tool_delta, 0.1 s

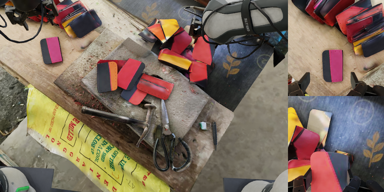R 235 758 492, -3 100 1, 97 3 -25, 67. L -323 751 544, 0 100 0, 97 0 26, 81. Camera 876, 3 93 37, 100 -4 0

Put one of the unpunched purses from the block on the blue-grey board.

R535523507498498499477 L500500500500500500501
